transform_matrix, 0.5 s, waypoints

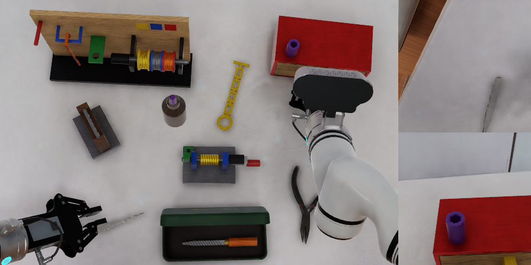R 490 -144 24, 70 -3 -72, -6 -100 -1, 30. L 250 188 50, 32 -59 -74, 88 48 0, 13. Camera 157 26 916, 26 2 -96, 7 -100 0
right matrix: 0.716 -0.059 0.695 0.490 -0.051 -0.998 -0.032 -0.144 0.696 -0.012 -0.718 0.024; gripper: 0.030
left matrix: -0.355 0.877 0.323 0.250 0.650 0.480 -0.589 0.188 -0.672 0.001 -0.741 0.050; gripper: 0.013

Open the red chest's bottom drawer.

right matrix: 0.722 -0.058 0.690 0.491 -0.046 -0.998 -0.035 -0.146 0.690 -0.007 -0.723 0.024
left matrix: -0.316 0.903 0.290 0.240 0.672 0.429 -0.603 0.187 -0.669 0.004 -0.743 0.045; gripper: 0.012
